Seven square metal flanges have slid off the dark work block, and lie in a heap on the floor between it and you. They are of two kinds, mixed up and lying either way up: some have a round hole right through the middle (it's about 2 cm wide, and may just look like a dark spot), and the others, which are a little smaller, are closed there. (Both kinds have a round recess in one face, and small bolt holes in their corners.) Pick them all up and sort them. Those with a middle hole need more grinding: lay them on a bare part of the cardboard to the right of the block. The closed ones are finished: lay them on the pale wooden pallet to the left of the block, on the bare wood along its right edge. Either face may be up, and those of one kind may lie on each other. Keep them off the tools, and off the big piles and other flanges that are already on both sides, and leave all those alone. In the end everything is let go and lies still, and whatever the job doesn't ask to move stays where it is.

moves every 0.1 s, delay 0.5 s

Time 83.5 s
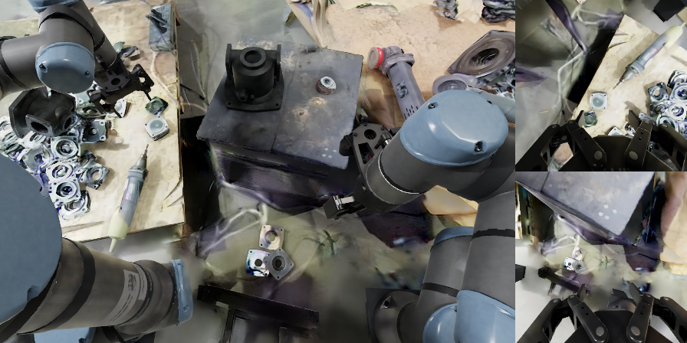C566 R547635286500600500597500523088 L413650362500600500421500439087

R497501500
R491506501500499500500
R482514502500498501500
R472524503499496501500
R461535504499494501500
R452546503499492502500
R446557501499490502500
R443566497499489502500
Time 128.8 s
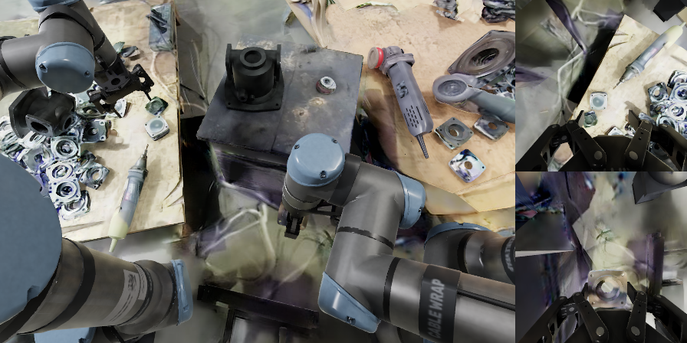C566 R524658292500600500473500404076 L413650362500600500421500439087

R574455473500504500490
R565465474500503500490
R553474478
R539482484
R525489489
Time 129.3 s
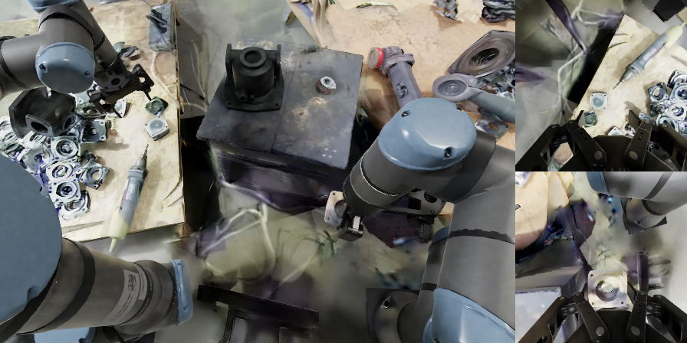C566 R545637286500600500468500405076 L413650362500600500421500439087

R514493494
R507496497
R503498499
hold
hold
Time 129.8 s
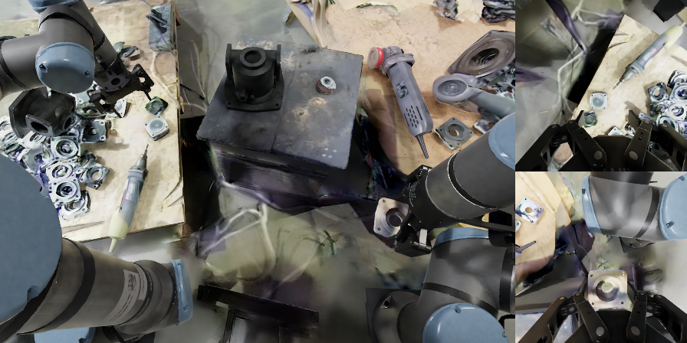C566 R564626278501600500465500406076 L413650362500600500421500439087

R500499502500502501490
R499500508500505501490
R498502517501510502490
R499505528501516502490
R502508542501522503490
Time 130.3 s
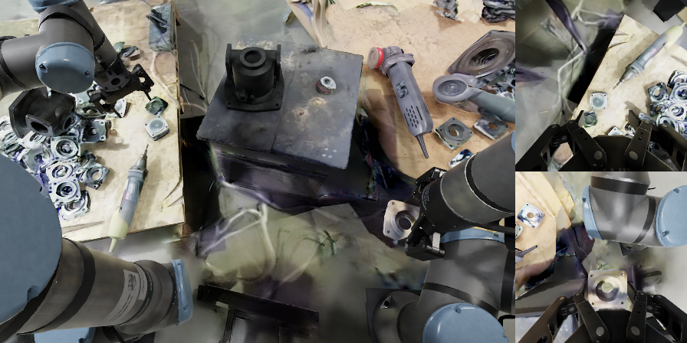C566 R566625277501600500465500406076 L413650362500600500421500439087

R508513555501528504490
R518518567502534504490
R532524577502538504490
R549530584503542504490
R567535586504544504490
R586541584504546504490
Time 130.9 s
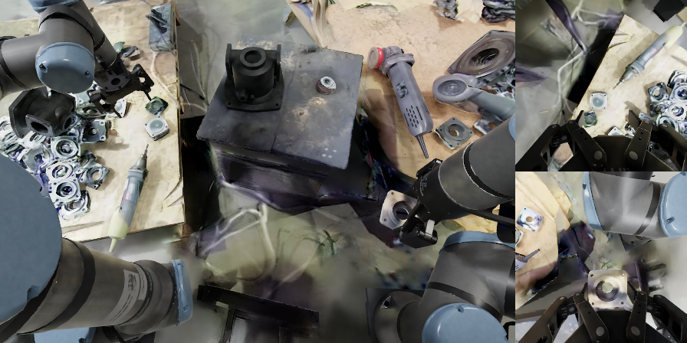C566 R566626283499600501454500411076 L413650362500600500421500439087

R573533563504535503490
R585536555504535503490
R595539546504535502490
R608543539504536502490
R617545530504537502490
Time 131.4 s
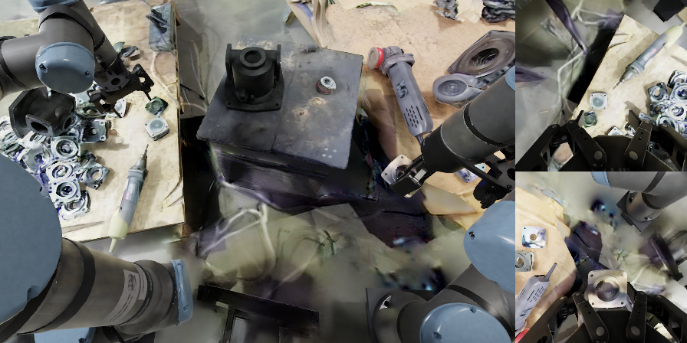C566 R577633306495600505423499436076 L413650362500600500421500439087

R592535519503528501490
R589534510503526501490
R580531503503523501490
R572528499503520501490
R558523497502516500490
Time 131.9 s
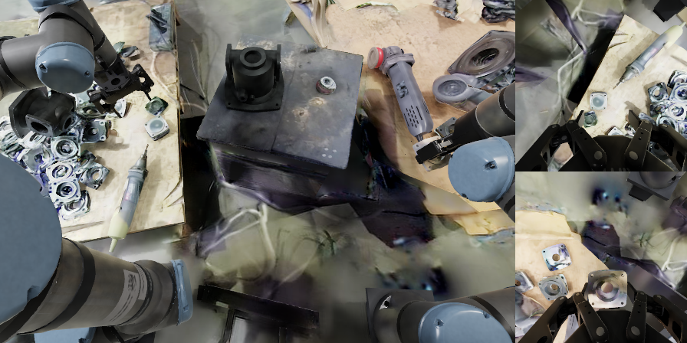C566 R607646324496599512404499474076 L413650362500600500421500439087

R539516497502510500490
R523510497501506500490
R512505498500503500490
R506503499
R503502500
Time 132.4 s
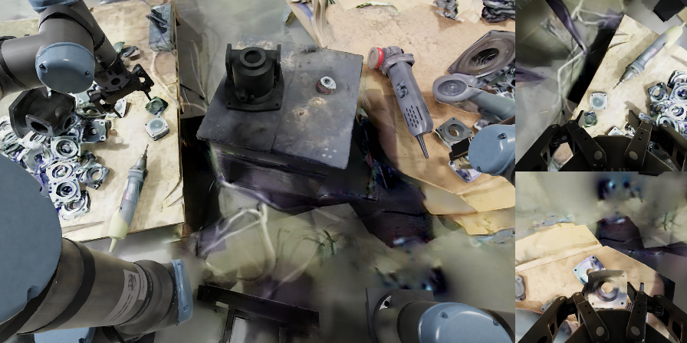C566 R630654326498599515400499497076 L413650362500600500421500439087

R501501500
hold
hold
hold
R500506501
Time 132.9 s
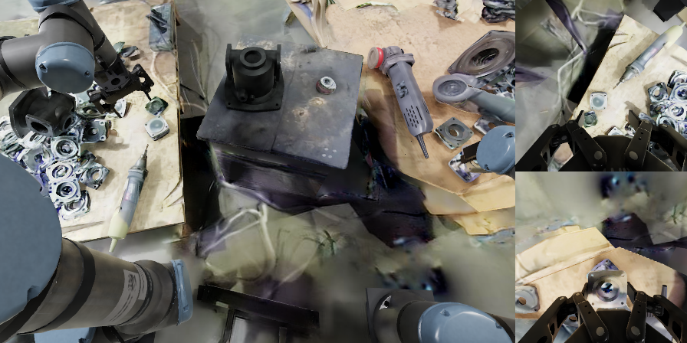C566 R638657325499599516400499504076 L413650362500600500421500439087

R500512501
R500516501
R500516500
R500515500
R500514500
R500512500
R500510500
R500508500501500500514
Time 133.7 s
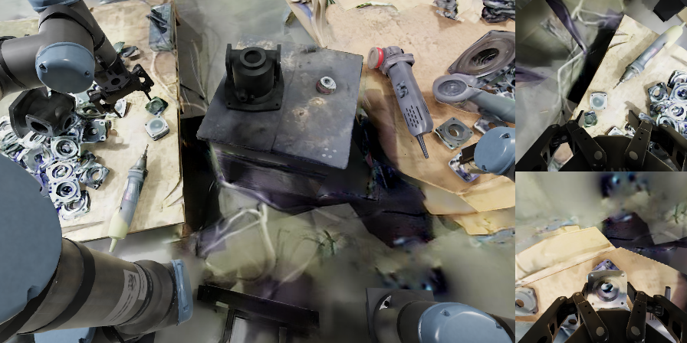C566 R638660325499599516400499504076 L413650362500600500421500439087

R500506500501500500512
R500504500501500500512
R500503500501500500512
R500502500500500500510
R500502499
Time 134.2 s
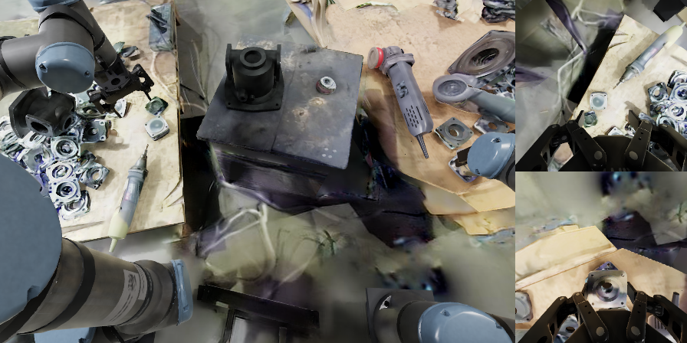C566 R638663325499599516400499504076 L413650362500600500421500439087

R500495499
R500489499
R500483499
R500479500
R500477500
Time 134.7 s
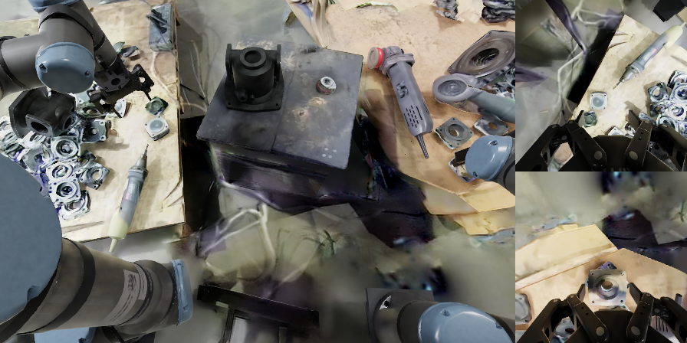C566 R638664325499599517400499504088 L413650362500600500421500439087

R500477500
R500482500
R500488500
R500493500
R500496500
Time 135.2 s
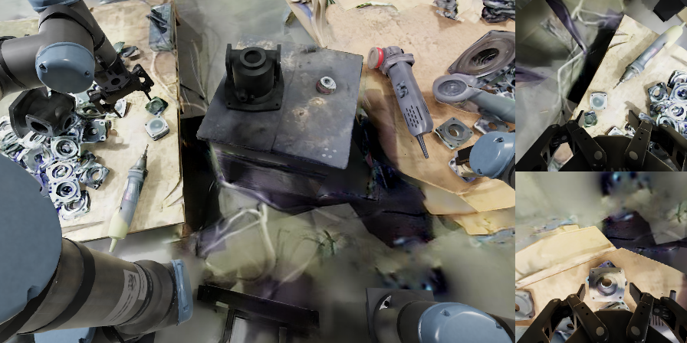C566 R638661325499599517400499504088 L413650362500600500421500439087

hold
hold
hold
hold
hold
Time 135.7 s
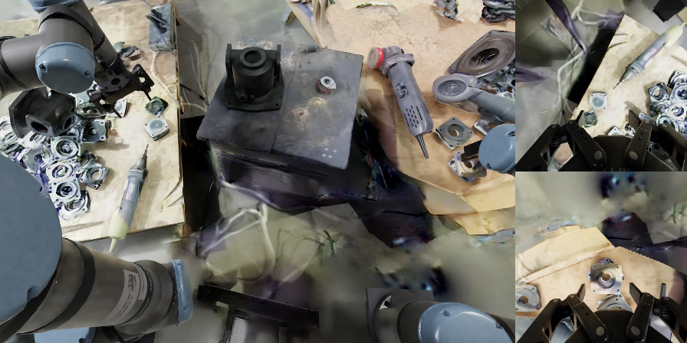C566 R638656325499599517400499504088 L413650362500600500421500439087

R500493499
R501474496
R501449490
R501428482
R500418475
R499426475
R498447480
R498467487
R499483492
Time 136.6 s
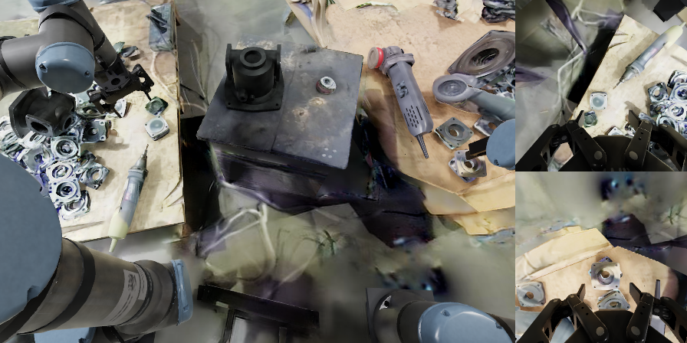C566 R638650324499599517400499504088 L413650362500600500421500439087

R499492496
R500496498
hold
hold
hold
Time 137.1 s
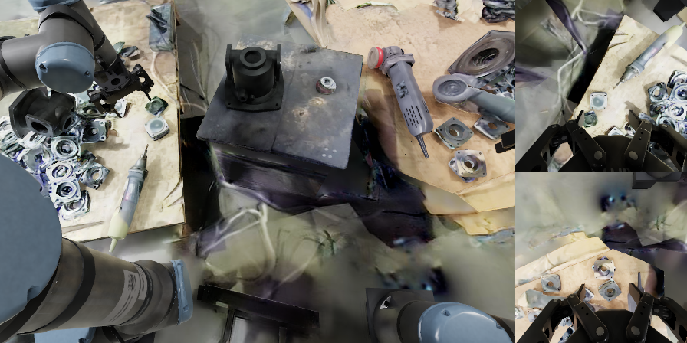C566 R638631318499599517400499504088 L413650362500600500421500439087

hold
hold
hold
hold
hold
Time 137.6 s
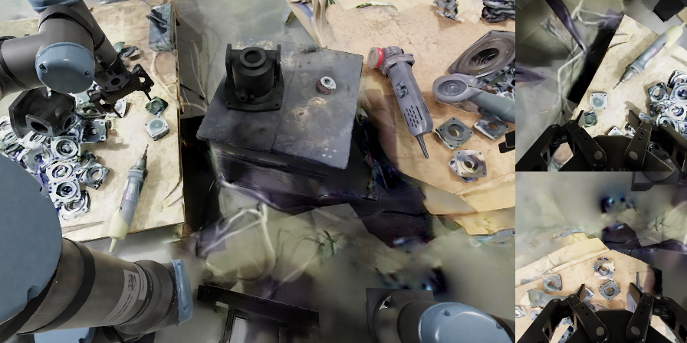C566 R638630317499599517400499504088 L413650362500600500421500439087

hold
hold
hold
hold
hold
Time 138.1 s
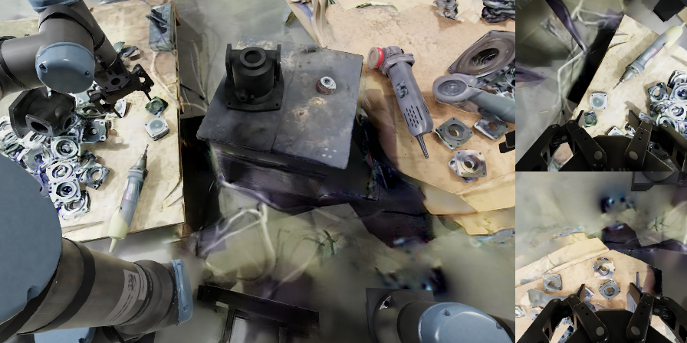C566 R638630317499599517400499504088 L413650362500600500421500439087

hold
hold
hold
hold
hold
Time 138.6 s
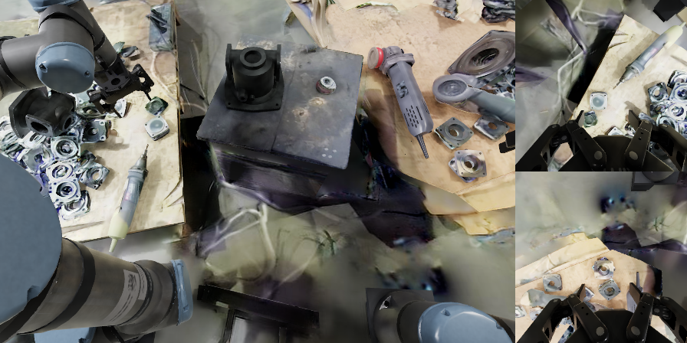C566 R638630317499599517400499504088 L413650362500600500421500439087

done
